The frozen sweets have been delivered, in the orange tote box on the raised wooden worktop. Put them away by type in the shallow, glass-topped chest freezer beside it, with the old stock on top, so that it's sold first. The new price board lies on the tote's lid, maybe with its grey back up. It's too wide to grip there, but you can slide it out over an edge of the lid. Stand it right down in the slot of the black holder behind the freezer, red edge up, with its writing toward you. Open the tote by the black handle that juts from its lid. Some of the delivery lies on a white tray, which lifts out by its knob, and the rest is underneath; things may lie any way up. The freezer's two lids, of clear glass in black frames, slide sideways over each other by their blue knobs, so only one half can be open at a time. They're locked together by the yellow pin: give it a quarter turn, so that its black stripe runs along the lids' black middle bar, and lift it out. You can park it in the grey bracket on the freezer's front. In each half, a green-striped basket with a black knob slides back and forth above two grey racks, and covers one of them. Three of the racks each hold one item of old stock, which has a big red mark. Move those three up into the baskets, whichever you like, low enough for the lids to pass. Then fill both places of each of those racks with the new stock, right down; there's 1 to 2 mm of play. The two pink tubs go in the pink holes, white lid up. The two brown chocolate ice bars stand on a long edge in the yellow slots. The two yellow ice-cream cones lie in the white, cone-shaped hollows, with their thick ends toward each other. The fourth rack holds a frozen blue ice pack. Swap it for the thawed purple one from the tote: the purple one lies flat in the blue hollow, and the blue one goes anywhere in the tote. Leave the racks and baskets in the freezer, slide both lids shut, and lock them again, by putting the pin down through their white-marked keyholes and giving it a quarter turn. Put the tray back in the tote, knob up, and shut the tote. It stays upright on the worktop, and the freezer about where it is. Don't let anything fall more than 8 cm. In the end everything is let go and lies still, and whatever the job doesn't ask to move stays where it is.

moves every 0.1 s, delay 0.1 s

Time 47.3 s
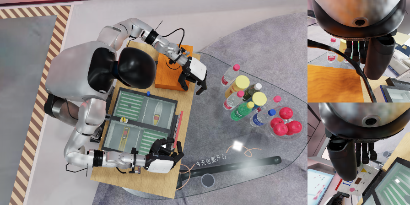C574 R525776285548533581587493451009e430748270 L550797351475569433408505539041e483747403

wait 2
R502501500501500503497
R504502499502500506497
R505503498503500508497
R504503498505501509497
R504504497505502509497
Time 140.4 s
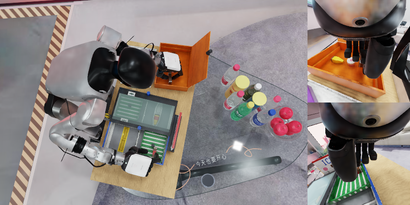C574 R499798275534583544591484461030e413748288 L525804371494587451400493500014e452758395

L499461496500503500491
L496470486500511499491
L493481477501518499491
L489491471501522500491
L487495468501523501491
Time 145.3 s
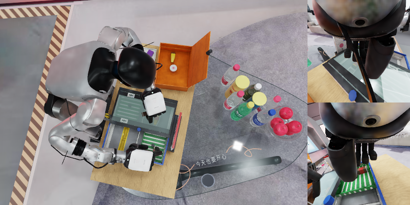C574 R500795284526584548596480482030e414747284 L495798323449586499480489597027e475756396

R500492531497478497500 L469476483495519499500
R500495521498486498500 L476485485495515499500
R499499510500494499500 L473488487496516500500
R499500503 L467486485495520501500
L463485487495524501500
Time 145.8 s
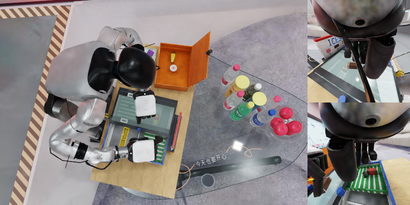C574 R500793291519585549597477501030e415745281 L483792319450586511504490599028e479755395

L461487491495525502500
L462488497495524502500
L464489500496524503500
L466490505496524503500
L468491509496525503500
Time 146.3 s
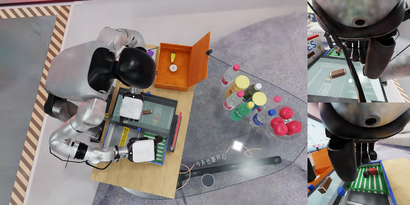C574 R500793292520585550597477501030e415745281 L468789320455585526538492592028e483755392

L469492513496525504500
L470493515496525505500
L471493515496523505500
L475493513496519505500
L479493510496516505500
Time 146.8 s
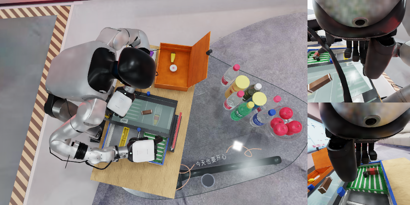C574 R500793292520585550597477501030e415745281 L457789328464584540567494574028e487753392

L485493504497510504500
L487494503497508504500
L487494503497508504500
L487494504497508504500
L488494503498507504500
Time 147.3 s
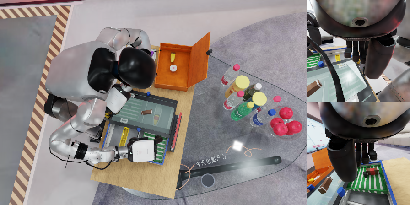C574 R500793292520584550597477501030e415745281 L453789332468584544577496564028e488752391

L488493502498507504500
L489494502498507503500
L488493502497507504500
L490493500497505504500
L492493498497503503500
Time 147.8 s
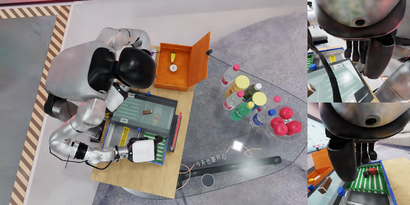C574 R500793292520584550597477501030e415745281 L451789335471584547582496557028e489752391

L493494496498502503500
L494494496498501503500
L494494496498501503500
L495494496498500503500
L495494496498500503500
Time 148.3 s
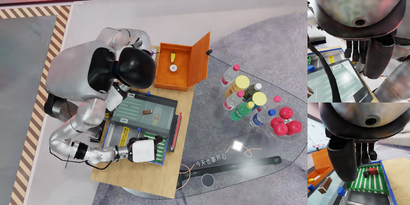C574 R500793292520584550597477501030e415745281 L450789335471584547582497557028e489752390

L496496497498500502500
L498497498
hold
hold
hold
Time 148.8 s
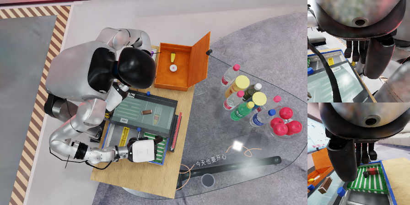C574 R500793292520584550597477501030e416745280 L449787334469584545582500557028e489752390

hold
R501497511498492499500
R501493522497484498500
R501492529496478497500
R500491532496477497500
R500491532496477497496
R500492531496478497500
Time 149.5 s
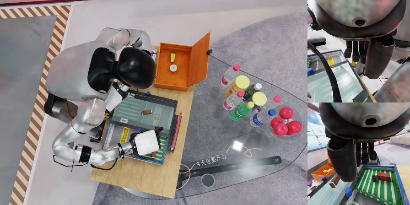C574 R500790303509586550592474529030e421745274 L449787334469584545582500557028e489752390

R500491531496478497500
R500492531496478497500
R499492530497478497500
R499492529497478497500
R498494525497479498500
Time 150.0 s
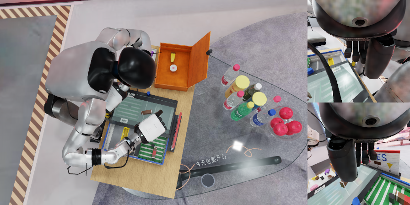C574 R500785316497589545575472560030e431746268 L449787334469584545582500557028e489752390

R499496521496480498500
R498498517496480499500
R498500515495480499500
R497502512494480499500
R497502509494480499500
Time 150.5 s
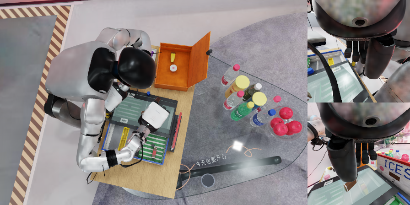C574 R500784324488593536550474583030e446745264 L449787334469584545582500557028e489752390

R495504506494479499500
R494506504493479500500
R494508501492479500500
R495508499492480500500
R495508498492480500500
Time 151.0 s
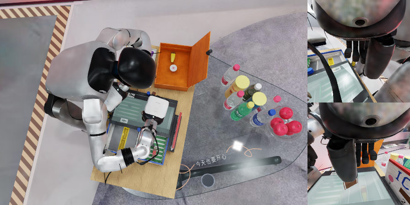C574 R498786327482596520519483597030e461745265 L449787334469584545582500557028e489752390

R496508496492480499500
R496508495492479499500
R496509494491479499500
R498508493491480498500
R498508493491480497500
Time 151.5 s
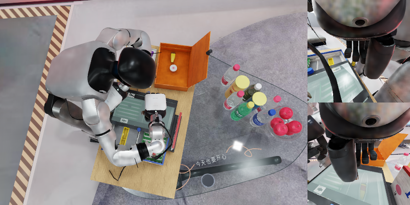C574 R495790326481598502486495599030e474745270 L449787334469584545582500557028e489752390

R499509492490480497500
R500510492490480497500
R502506493493488498500
R504502495497496498500
R506505497499506498500
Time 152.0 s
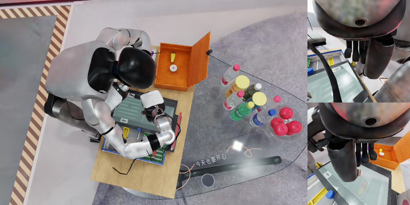C574 R493794324483598488462505592030e481745275 L449787334469584545582500557028e489752390

R508510499500512498500
R511513500500515497500
R514512501500516496500e485506492
R515506501500511495500e492499493
R514500501500506495500
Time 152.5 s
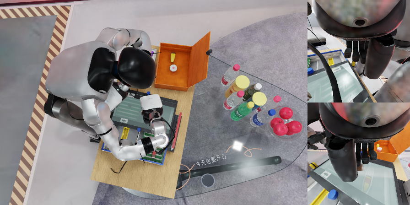C574 R492801323481598490478506597030e475749274 L449787334469584545582500557028e489752390

R510497502501502497500
R508496500500501498471
R507496500500501498471
R508496500500501498492
R506496501501501499492
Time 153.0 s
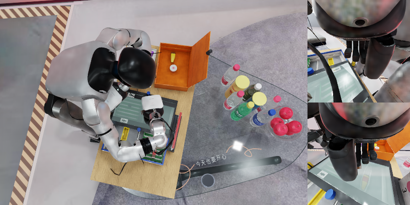C574 R493801324482598489479507597014e475748272 L449787334469584545582500557028e489752390

R505496501501501499492
R503485501
R502473501
R499479501
R496491503
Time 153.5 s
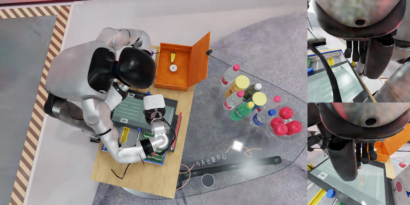C574 R495794323484598490480507598014e476745271 L449787334469584545582500557028e489752390

R497499503
hold
hold
hold
R499491501503505502492
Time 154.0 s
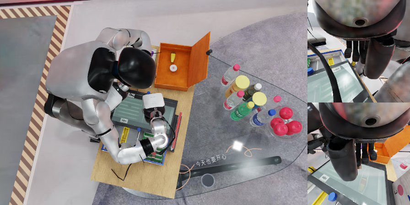C574 R495794324483598490480506598014e475744269 L449787334469584545582500557028e489752390

R499482502506509505492
R498480505509514507492
R497485506510517508492
R498489506511518509492
R501489507512519508492
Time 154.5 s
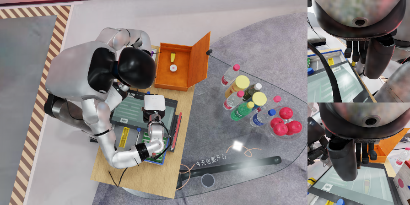C574 R493788325471596505500495600014e470741266 L449787334469584545582500557029e489752390

R502489506512519507492
R502490505512519507492
R503489505512519507492
R504489505512519507492
R503489504511519506492
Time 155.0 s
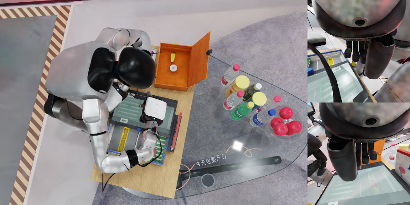C574 R492786327463588530530481593014e460739262 L449787334469584545582500557029e489752390

R502489504510519506492
R503489504510519506492
R503489504510519505491
R501490502509520505491
R500491500508520505491
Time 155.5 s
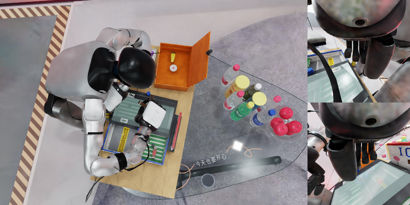C574 R490783328465577553559475576014e451732259 L449787334469584545582500557029e489752390

R500490499507520504491e495467497
R499491498506520503491e489476499
R498491496503520501491
R505487494501521497491
R499491488496519497491
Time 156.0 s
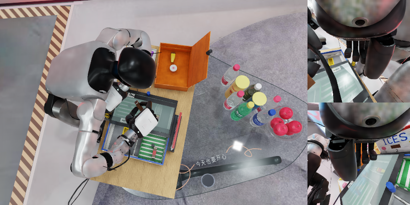C574 R488780325480568571585477546014e440723259 L449787334469584545582500557029e489752390

R486500486493516501491
R481502483490515501491
R479504482487514501491
R477505480485514501491
R477505479484514501491
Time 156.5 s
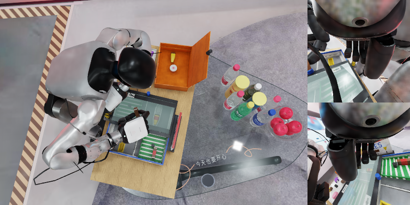C574 R483781315499577564597484521014e418718269 L449787334469584545582500557029e489752390

R476505480484513501491
R476506481485513501491e473478540
R475506482485513502491e477480543
R474507483486513503491
R473507484487512504491
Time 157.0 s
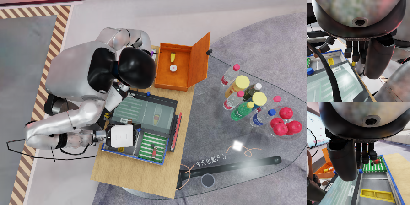C574 R474784302513589543599487497014e406710286 L449787334469584545582500557029e489752390

R474507483487513504491
R475512485488513506491e493493541
R476518488489513509491e494501539
R484526500495506513491
R491533511501501516491
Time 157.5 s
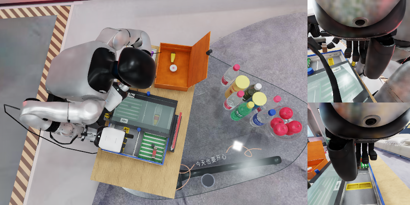C574 R467789293514596524597492476014e402711300 L449787334469584545582500557029e489752390

R497534516505498516491
R495532516505498516491
R492523512503498513491
R491519510502498512491
R491518509502498511491
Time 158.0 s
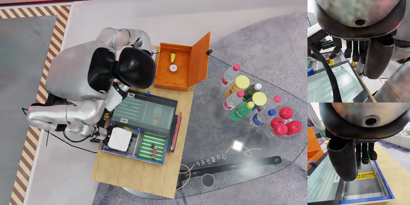C574 R469801298498595531597509477014e401725300 L449787334469584545582500557029e489752390

R493517508502498510491
R491515508502498509491e502514505
R491509506500498506491e501506507
R491507505500498505491
R493507506500497505491
